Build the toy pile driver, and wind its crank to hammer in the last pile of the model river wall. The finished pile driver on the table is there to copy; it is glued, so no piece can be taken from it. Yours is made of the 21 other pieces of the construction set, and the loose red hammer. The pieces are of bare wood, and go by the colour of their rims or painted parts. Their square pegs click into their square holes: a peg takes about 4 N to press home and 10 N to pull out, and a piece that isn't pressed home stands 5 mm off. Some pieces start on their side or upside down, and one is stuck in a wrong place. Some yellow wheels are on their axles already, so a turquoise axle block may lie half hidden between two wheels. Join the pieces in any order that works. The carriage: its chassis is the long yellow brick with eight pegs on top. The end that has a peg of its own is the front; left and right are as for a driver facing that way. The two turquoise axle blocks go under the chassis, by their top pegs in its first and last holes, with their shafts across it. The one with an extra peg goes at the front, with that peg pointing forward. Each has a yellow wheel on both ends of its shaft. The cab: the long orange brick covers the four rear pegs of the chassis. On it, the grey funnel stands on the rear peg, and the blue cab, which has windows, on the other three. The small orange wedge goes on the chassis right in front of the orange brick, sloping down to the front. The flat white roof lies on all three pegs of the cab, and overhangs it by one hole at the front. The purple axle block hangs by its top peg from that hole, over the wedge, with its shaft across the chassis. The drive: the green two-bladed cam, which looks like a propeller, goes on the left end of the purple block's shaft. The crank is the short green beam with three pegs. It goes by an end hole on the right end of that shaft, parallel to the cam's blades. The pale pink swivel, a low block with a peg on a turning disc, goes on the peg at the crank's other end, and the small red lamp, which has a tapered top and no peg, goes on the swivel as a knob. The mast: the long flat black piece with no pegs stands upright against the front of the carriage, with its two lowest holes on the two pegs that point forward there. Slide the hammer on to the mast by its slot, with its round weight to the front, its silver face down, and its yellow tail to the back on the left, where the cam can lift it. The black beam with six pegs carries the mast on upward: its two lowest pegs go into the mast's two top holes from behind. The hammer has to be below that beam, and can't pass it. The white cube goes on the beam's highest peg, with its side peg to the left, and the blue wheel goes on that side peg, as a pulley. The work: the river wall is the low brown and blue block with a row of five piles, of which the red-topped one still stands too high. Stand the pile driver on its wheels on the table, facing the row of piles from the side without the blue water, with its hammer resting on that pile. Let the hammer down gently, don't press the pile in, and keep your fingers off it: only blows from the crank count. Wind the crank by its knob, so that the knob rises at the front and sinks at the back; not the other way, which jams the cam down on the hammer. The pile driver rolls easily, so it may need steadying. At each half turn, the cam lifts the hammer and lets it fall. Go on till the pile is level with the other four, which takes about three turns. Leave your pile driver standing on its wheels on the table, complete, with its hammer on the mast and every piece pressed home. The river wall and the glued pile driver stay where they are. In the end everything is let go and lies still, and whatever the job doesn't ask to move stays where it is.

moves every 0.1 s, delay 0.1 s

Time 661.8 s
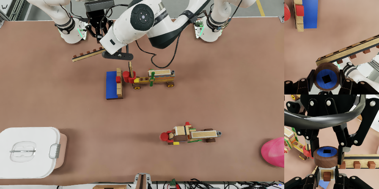C569 R445648379515578439420473446032e379593523 L449645375450577540413454481052e580586418

R498501499 L498504500
L499503500
L500502500
hold
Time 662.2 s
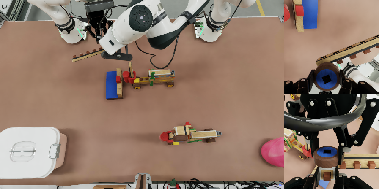C569 R445649379515578439420473447032e379593523 L448645375451577540413454481052e579587418

hold
hold
L501501500499499501490
L501501500498498501490
R503496498 L499506504499499501490
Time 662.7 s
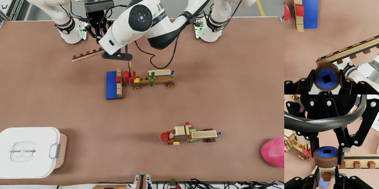C569 R445649379515578439420473447032e379593523 L448645375451577540413454481052e579587418

R505493498499499499490 L498511509
R508489498 L497514513500501500490
R511486497 L497517517
R514481497498498498490 L496521521502502499490
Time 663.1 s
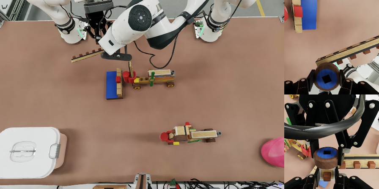C569 R444650379514578439420473447032e379593523 L447647375450577539414454480052e579587418

R517478496497498497490 L495524524502503498490
R517476495496498497490 L495522523502503498490
R518475494496498497490 L495521523502503499490
R515477494496498497490 L497515517
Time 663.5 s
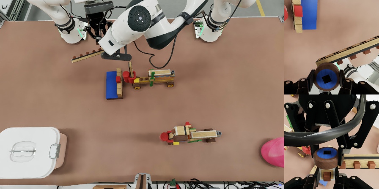C569 R443651380514579441420474447032e379593523 L447648376450577539413454480052e579587419

R513480494496498497490 L499510513501502500490
R512482494496498498490 L501506510
R511484495497498498490 L502504508501501500490
R510485495497499498490 L502502506
R509487495497499498490 L503499504500500501490
R508488495497499498490 L504497502
R507490496498499498490 L505495500
R506492497 L506494499
R505493498 L505495500
